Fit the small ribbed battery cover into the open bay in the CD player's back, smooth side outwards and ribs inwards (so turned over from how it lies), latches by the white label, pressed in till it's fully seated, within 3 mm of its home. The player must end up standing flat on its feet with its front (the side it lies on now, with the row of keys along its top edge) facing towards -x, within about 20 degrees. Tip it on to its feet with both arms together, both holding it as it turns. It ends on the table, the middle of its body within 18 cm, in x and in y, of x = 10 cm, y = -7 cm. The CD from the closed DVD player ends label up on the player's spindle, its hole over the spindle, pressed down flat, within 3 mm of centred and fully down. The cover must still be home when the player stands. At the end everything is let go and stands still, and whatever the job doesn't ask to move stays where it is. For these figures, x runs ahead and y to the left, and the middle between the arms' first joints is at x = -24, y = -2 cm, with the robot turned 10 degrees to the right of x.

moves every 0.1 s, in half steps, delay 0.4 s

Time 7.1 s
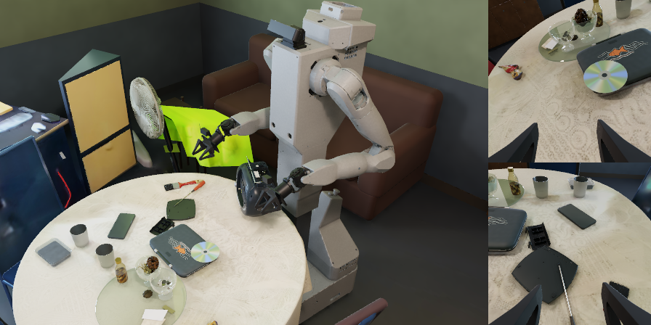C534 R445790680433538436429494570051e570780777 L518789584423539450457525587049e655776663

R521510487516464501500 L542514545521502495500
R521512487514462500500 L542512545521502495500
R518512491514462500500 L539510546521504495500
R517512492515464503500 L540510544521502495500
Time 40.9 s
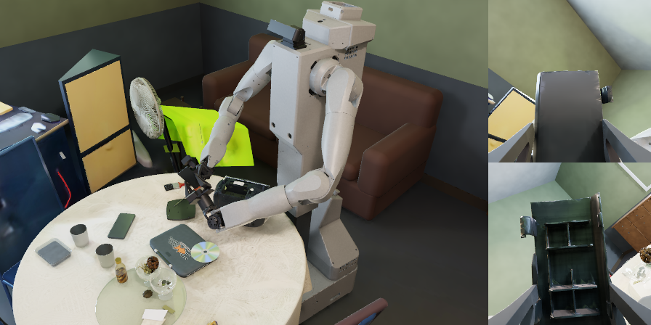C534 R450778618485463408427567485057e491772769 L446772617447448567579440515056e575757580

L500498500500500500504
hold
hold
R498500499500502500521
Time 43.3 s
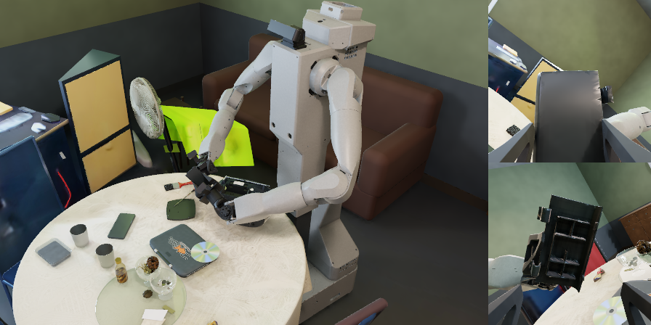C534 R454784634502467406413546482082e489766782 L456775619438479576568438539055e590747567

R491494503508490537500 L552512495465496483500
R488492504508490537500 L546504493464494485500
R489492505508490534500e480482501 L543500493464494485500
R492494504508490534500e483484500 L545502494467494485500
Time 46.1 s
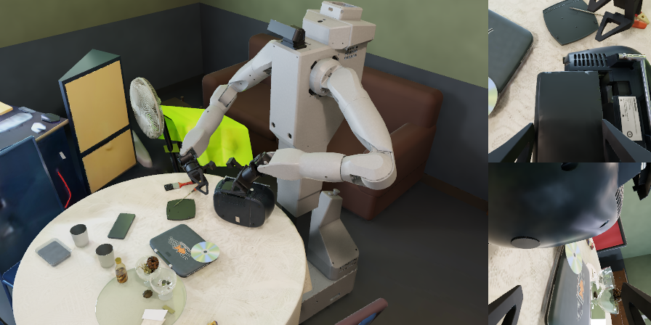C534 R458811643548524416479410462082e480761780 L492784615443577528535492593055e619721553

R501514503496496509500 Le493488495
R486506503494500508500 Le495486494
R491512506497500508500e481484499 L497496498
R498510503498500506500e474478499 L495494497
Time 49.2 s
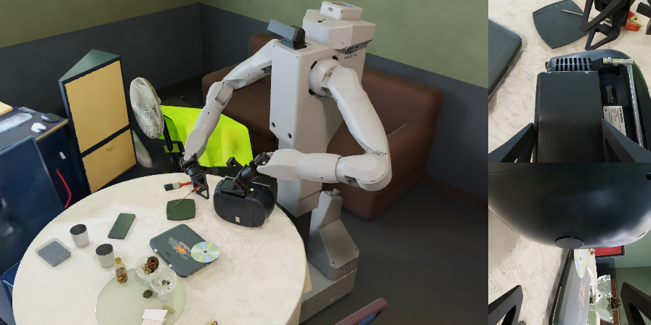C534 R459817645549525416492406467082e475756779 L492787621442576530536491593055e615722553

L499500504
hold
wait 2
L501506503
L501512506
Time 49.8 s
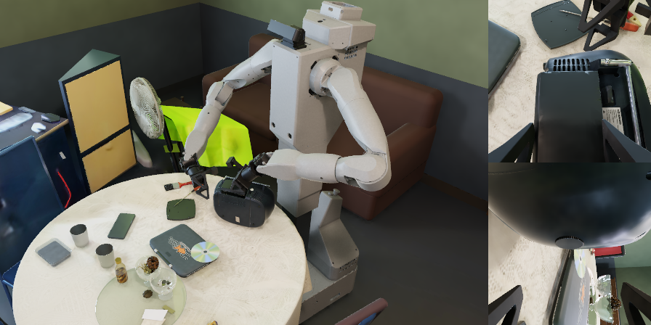C534 R459817645549525416492406467082e475756779 L492788622442576530536491593055e615722553

L501514506
L502514504
L500512500
L500512500
L501512503
L501514503
L502512501
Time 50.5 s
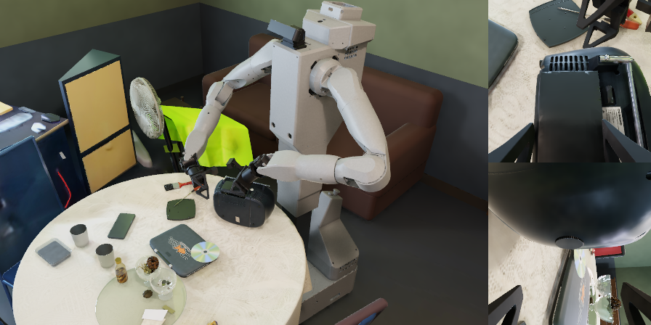C534 R459817645549525416492406467082e475756779 L492790623442576530536491593055e614723553

L503510499
L504510501
L503508499
L504508501
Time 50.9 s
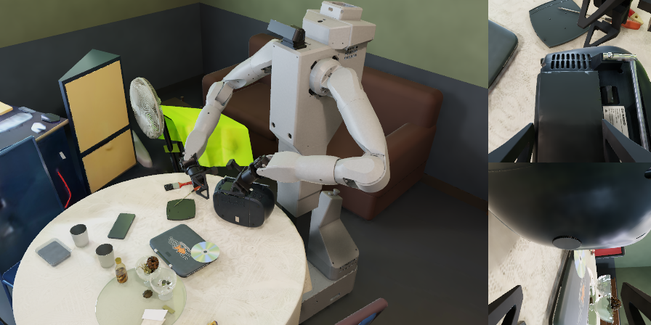C534 R459817645549525416492406467082e475756779 L491791623442575530537491593055e614724553

L504508501
L503508499
L504508501
L504506501501500498514
L504506501501500498510
L503504499501500498506
L504504501
L504504501
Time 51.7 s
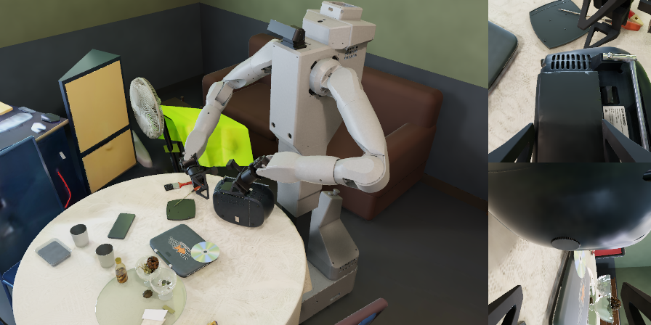C534 R459817645549525416492406467082e475756779 L491791623441575530536491593057e614724553

L504502501
L503480499
L502460497
L504448498499500497500
L505442496
L499454494498498503494
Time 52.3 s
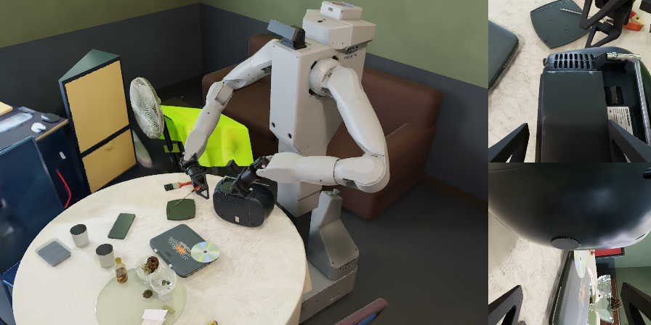C534 R459817645549525416492406467082e475756779 L491792623441575530536491593065e614724553

L495474494498498503494
L493486495501500503488
L493490495501500503488
L492494494501498503488
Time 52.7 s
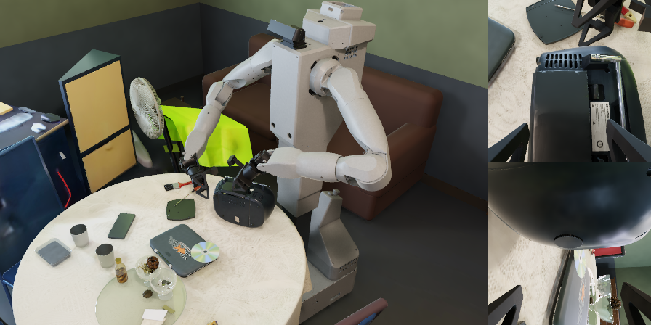C534 R459817645549525416492406467082e475756779 L494786624445577531536489593063e615722553

L492496494499498504488
L492506494499498504488
L492514497499498504488
L494518498501500503488
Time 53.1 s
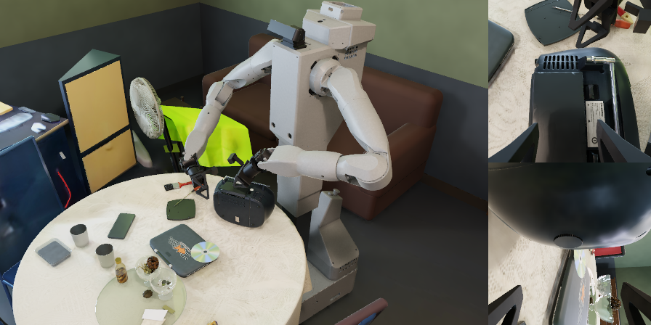C534 R459817645549525416492406467082e475756779 L494785624445578531537489592046e615721552

L494514501501500503488
L494512501501500503493
L501518503501500498500
L504514505
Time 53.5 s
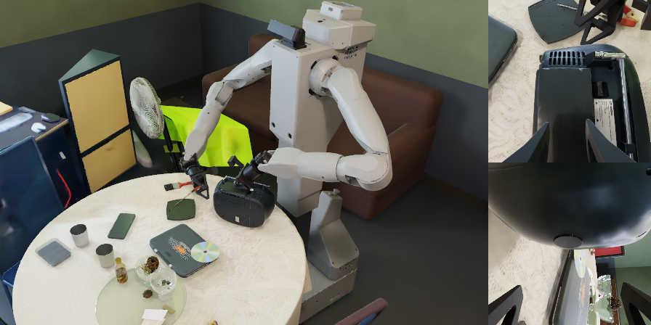C534 R459817645549525416492406467082e475756779 L494788623445578530536490593027e616722553

L507518505
L511522502
L513526502502500494500
L515526503500500493500
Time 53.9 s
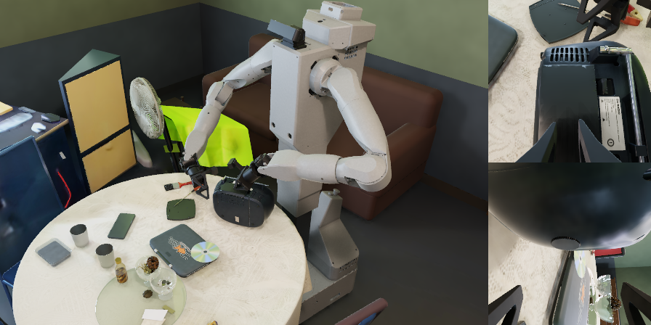C534 R459817645549525416492406467082e475756779 L493790623443577529536491593018e615723553

L515526503500500493500
L517530504500500493500
L521532502501500491500
L523534501500500490500
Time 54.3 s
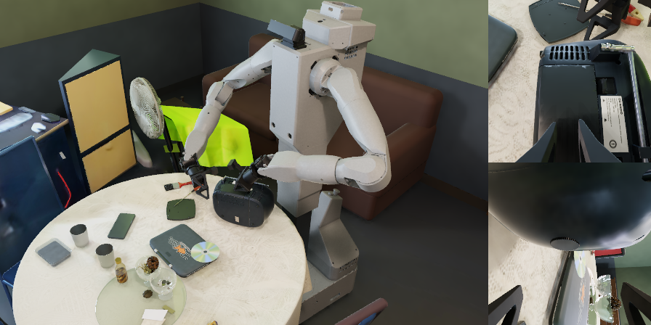C534 R459817645549525416492406467082e475756779 L493791623443577529536491593018e615724553

L525534503501500488500
L525534503501500488500
L526534501501500488500
L526534501501500488500
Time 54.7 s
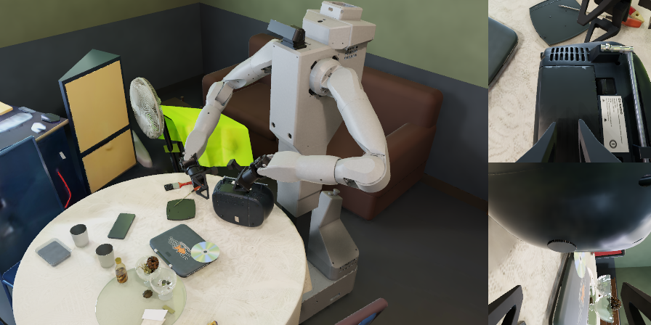C534 R459817645549525416492406467082e475756779 L492791623442576529536492593018e615724553

L526534501501500488500
L526534501501500488500
L528534502501500488500
L528534502501500488500
R503500499 L523504499500500493540
L519474496499500497540
R503498499 L513464495497500501540
R503498499e477478499 L524460475492500509533
R506498499e472472498 L542462463485500514522
R498492496 L557464459484502516509
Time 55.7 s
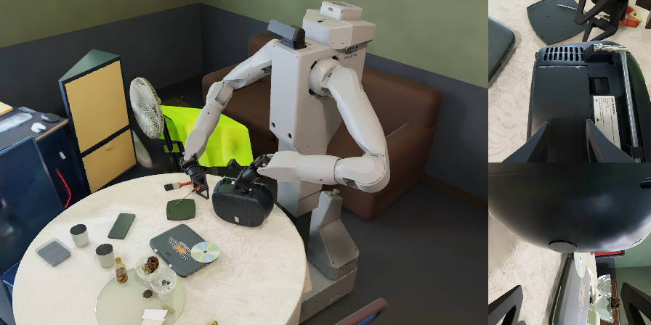C534 R459817645549525416493406467082e474756779 L494791625444577530536490593041e615724553

R493486493 L565472462484502513500
R501494496 L562472462484502516500
R507498497e481482496 L563472465484502516500e594456518
R504498498e476478496 L541482475492500509500e565474515
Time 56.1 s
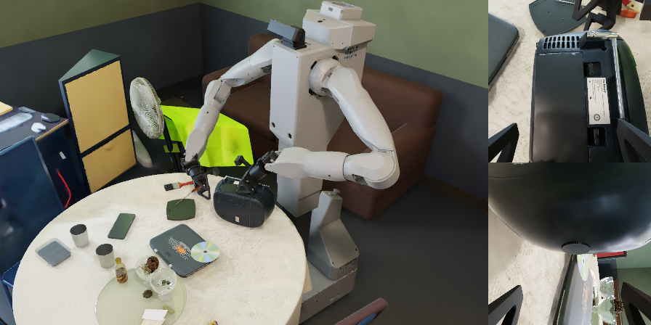C534 R461818646549526417492406466082e472753779 L502787622442577526538498592083e624719553

R495492497 L547486477490500508500e564466517
R493486493 L559482477487502513500
R502494497 L568476471485502514500
R508500498e483484496 L545486473490500508500
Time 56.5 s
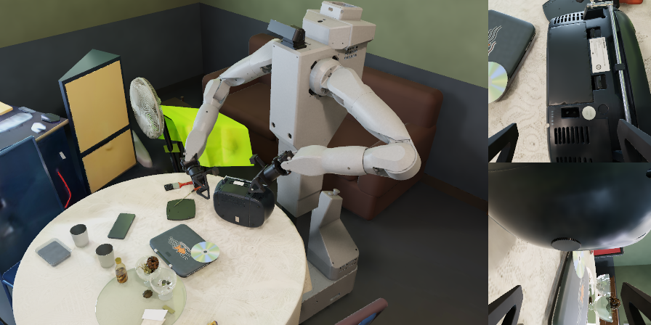C534 R461818645549525416492406467082e470752779 L513783615436574519540511591083e640710555

R507504500e481480496 L543488476488502511500
R503498499 L548486479483506518500
R495488494 L560488476483504515500
R501492496 L560506473477502516500
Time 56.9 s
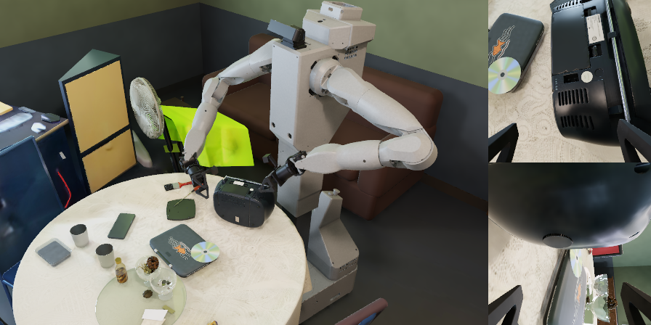C534 R460816644548524416492405468082e468750779 L525781611431571514540522589083e652702559

R507498497 L547514481473504522500
R508500498e483484496 L533534501474506524500
R508500498e482480495 L520548506473508522500
R499494497 L499558516473508522500
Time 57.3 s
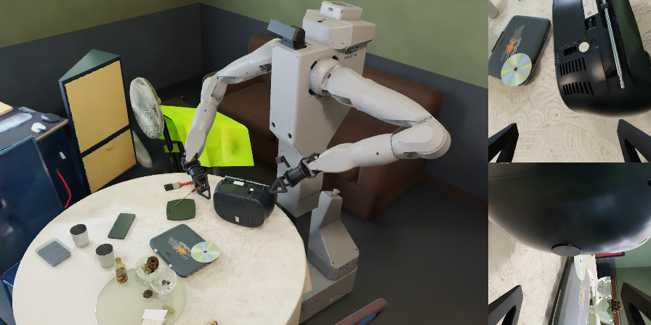C534 R461817645549525416493406467082e466748778 L535781607425566508541536584083e662695563

R499494494 L486562527476510525500
L486538524487508515500
R506500499 L488540521487506513500e485562504
R507500500e488486497 L486546517476506520500e488576514
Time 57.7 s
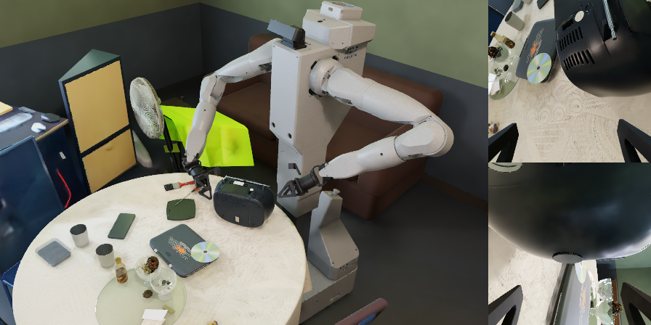C534 R463817644549525417493406467082e464746778 L542789605416553497536560572083e664695565

R506500499e485482497 L488544514478504521500e490574515
R501494498 L499576530476506520500e484596520
R501496498 L495578535471508524500e483604525
R504500501 L493576532471508524500e484604528
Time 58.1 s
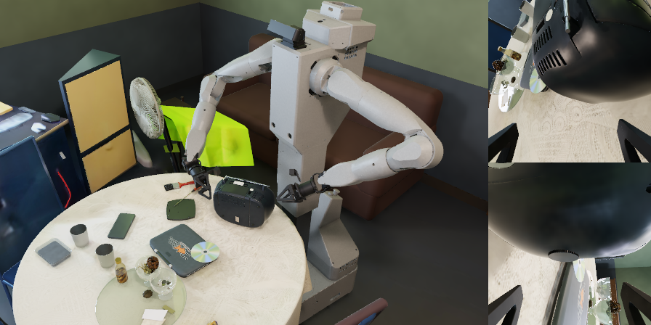C534 R462816644548525416492406468082e464746777 L540796608411545496532570563083e659705563

R504502501 L495558528480506518500e489582524
R504502501 L498550528485504514500e491568523
R504500501e488484497 L497536522490504510500
R506500499e486482495 L494522513493504510500
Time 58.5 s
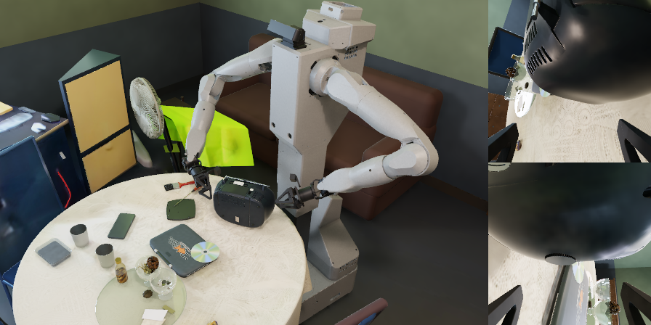C534 R463816643549525416493406467082e462744777 L539803610407536493528580553083e657714564

R499496497 L489510502493502510500
R497496498 L488506499494500508500
R503504502 L487506501495502507500
R505504503 L488506504495502507500
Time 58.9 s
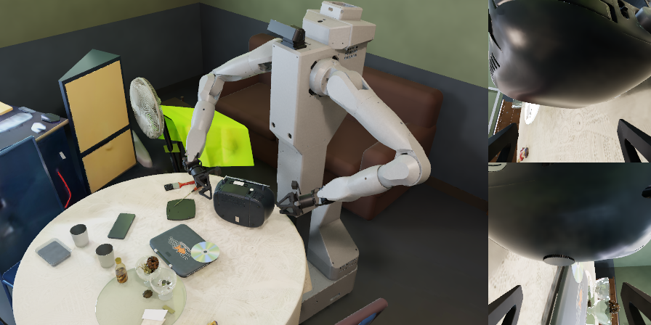C534 R464816643549525416492406467082e462743777 L540813615404528493523587544083e656725568

L491508503495502507500e506522516
L492502502497502505500e510518517
L497502505
Re494492498 L501500506
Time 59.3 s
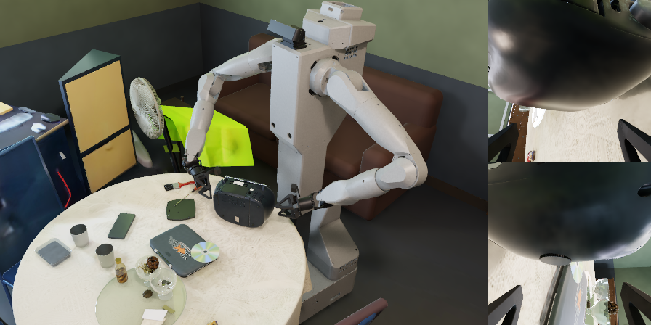C534 R463815643548525416493406468082e461742776 L539816614403524492519590539083e654729569

Re494492498 L496496502
L492492497
L491492496
L492494497
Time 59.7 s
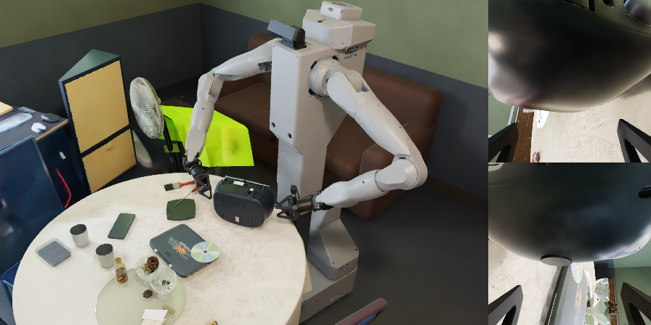C534 R463816643548525416493406468082e461742776 L538817615403522492517591536083e655732572

L496496499
hold
hold
hold
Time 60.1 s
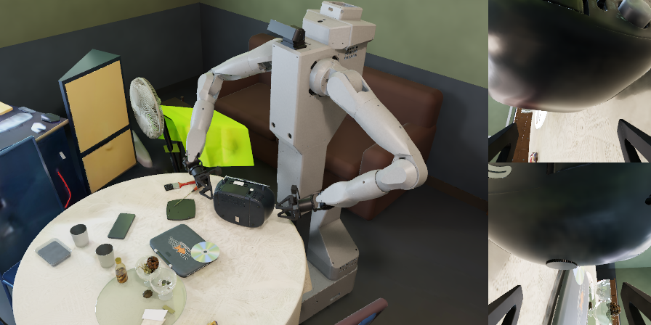C534 R464816643549525416493406467082e460741776 L538817615403522493518591537083e656732572

hold
hold
hold
R519502494501504498500 L484498501
R537508489501508498500 L472498502499502502500
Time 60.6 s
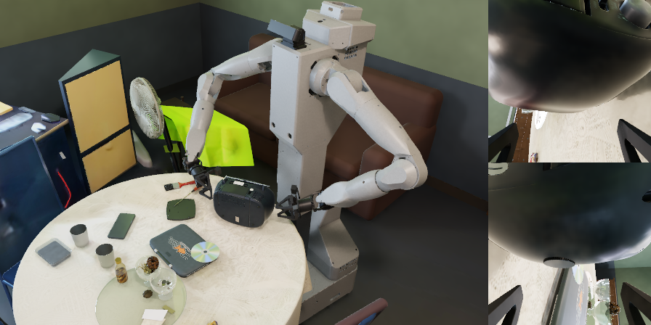C534 R463816643549525416493406468082e460741776 L538817615403522493517591537083e655732572

R538506490 L471496504
R531508497 L476496503
R518506495 L488500504
R512504493 L491502503e507512512
R516502494 L491500503e508512513
R523500494500496500500 L491498506499500502500
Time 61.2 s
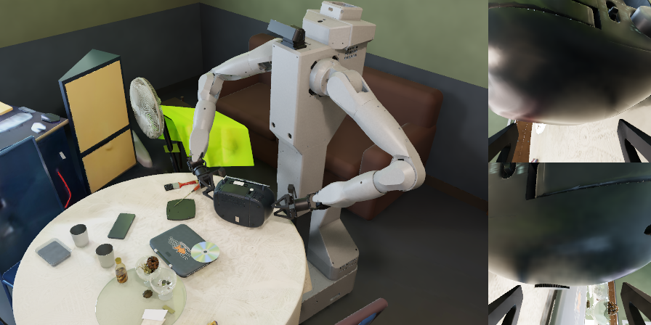C534 R468816641545525414491406468082e461742777 L534816616402520494517591537083e654734572

R529500493499494497500 L490496510
R535500495499492494500 L489492509502502504500
R543496493499490494500 L486488510504502505500
R549492492497488493500 L482482512503502507500
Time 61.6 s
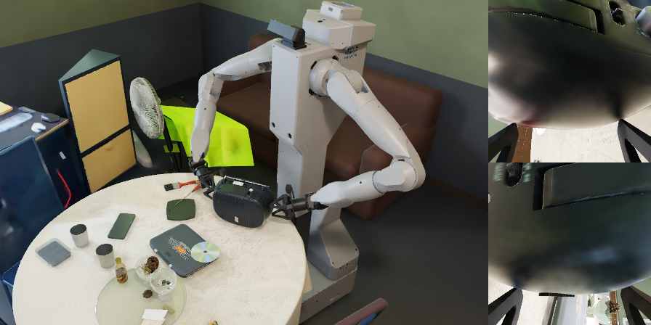C534 R468816641544525414491406468082e461742777 L532816616402521493517592536083e655735573

R557490491496488492496 L477476513503504509495
R564486488495486489500 L473470515502504511495e504514512
R573480485492484487495 L468460519503504514494e504516515
R585476483491482484500 L463450523505504518500
R587464479492482483500 L458438522508506520495
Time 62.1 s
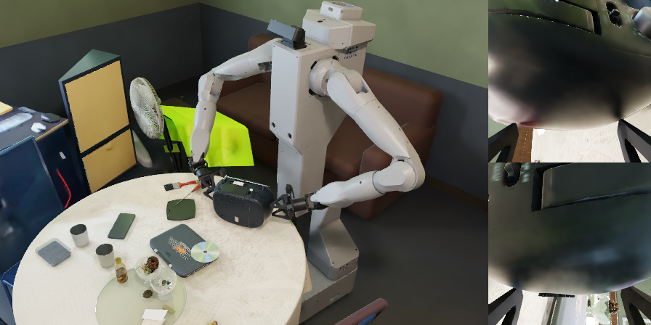C534 R468816641544525414492406468082e461742777 L532817616402521494517592536083e655736574

R587452475495484482500 L453426519511508520500
R586450474499484480500 L451426515516508516507
R585448475500484478500 L449426511516510516500
R583444474504486476500 L446422509519512515500e497492493
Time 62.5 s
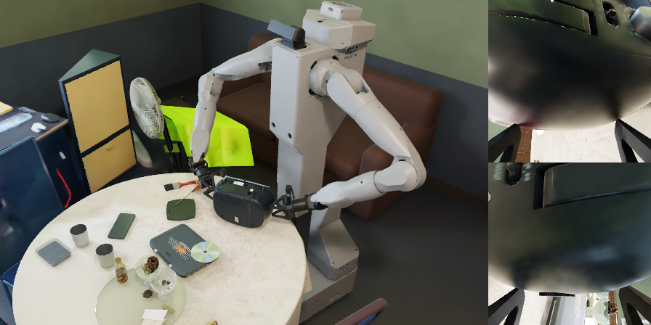C534 R468816640544525414492406468079e461742777 L532817616403521494518592535078e656736575

R581440473505486475500 L444420508523512513500e497490491
R583440474505486475500 L445422513525512513500
R583444477505486475500 L448426520525512513500
R580444479504488473500e500504493 L443426519526512511500
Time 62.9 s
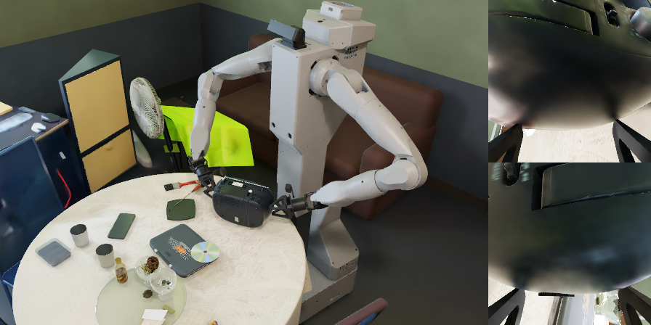C534 R468815641543531415488409460078e460740777 L531817615404526498523587543075e656733573

R579442477502488472500e500506493 L442424521525512513500
R583448482504488473500 L441424523525512513500
R578442478502490472500 L443424527526512511500
R577440480502490472500 L441422530526512511508
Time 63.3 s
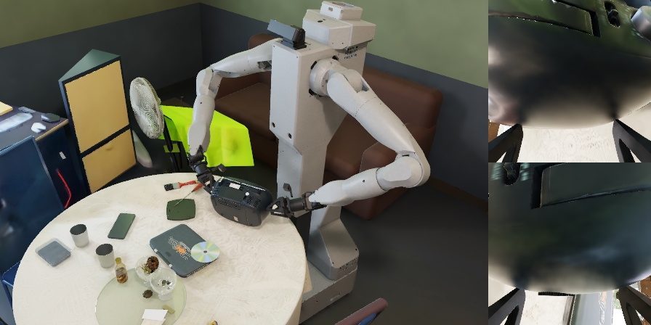C534 R467814642542541419480418447078e458737778 L530815613406534505531578554075e657730571

R572440479502490472500 L441422533528514512500
R572440479502490472500 L442424535528512512500
R572440479500492471500e501506496 L441424537526512511500
R571442481499492473500e502508497 L442424538526512511500
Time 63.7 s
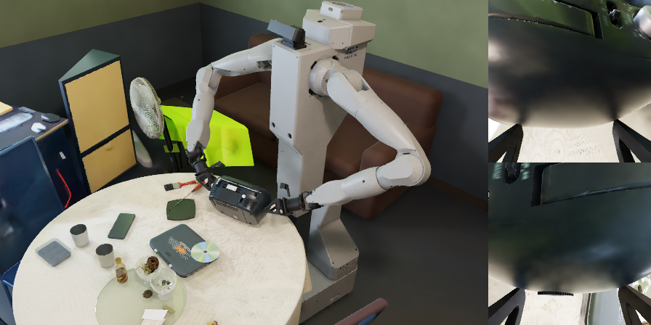C534 R466814644543549424471428437078e458735780 L527815613410540514539567563075e656728569

R576452484500492471500 L441424540526512511500
R572450484500494471500 L440424541528512512500
R568448481502494472500 L439426543528510512500
R566448482500494471495 L437426546528510512500
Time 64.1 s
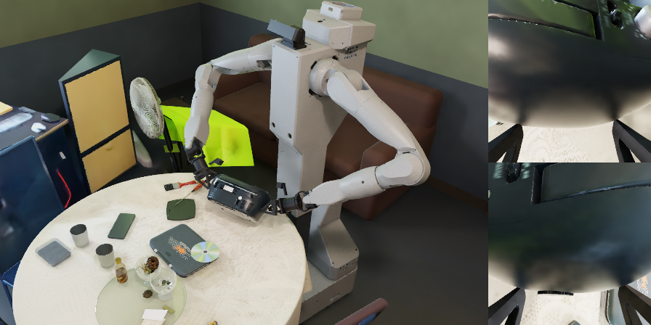C534 R466813649545556430463441429078e457732782 L525815614414546523548553570075e654726568

R563452482500494471495 L436430548529510510500
R560454483500496471500 L436432548528510509500
R560458483500496471500 L436434551528510509500
R559460485500496471500 L437436554529510508500
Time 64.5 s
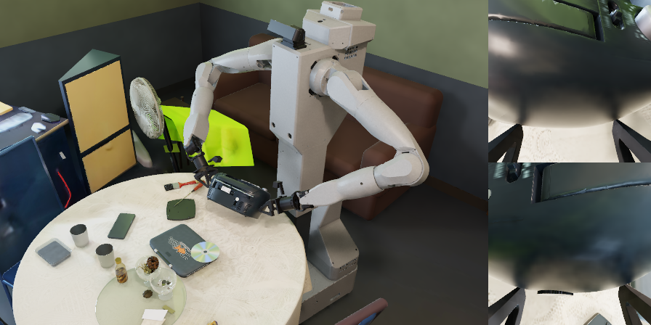C534 R466813653548560436454455424078e457730784 L524814616420550534555538574075e653726567

R557462483500498471500e503512495 L435438552529510508500
R556464485500498471500e505514493 L434438554529510508500e469544510
R556466485501498470500 L432438553529510508500e469546510
R558470486501498470500 L436442558530508506500
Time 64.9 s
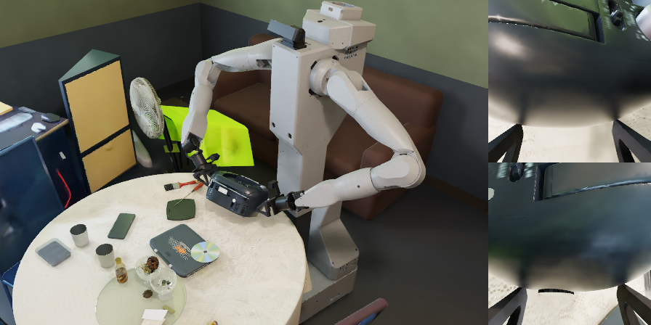C534 R466814659552563442447470421075e457728785 L522815619427553543562522575075e650729567

R558470486503496471500 L439446560530506506507
R553470483500498471500 L436446558528508505500
R551470482500498471500 L433446556528508505500
R548472482501498470500 L431446555529508503500
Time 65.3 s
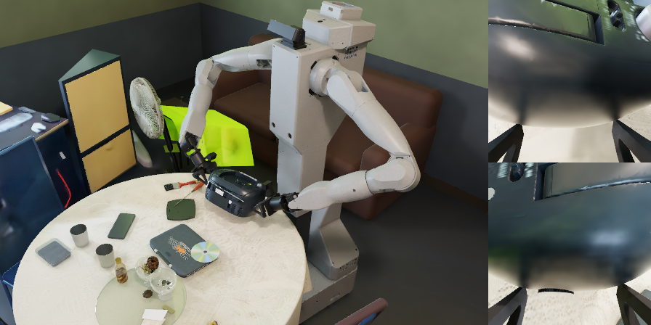C534 R465815665556564447440486421075e458728787 L519816622436555554567506574074e646734567

R548472482501500470500 L432446557529506503500
R548474479500500468500 L432450557529506503500
R546476478500500468500 L433452556529508503500
R547474474498500472500 L434450554527506504500
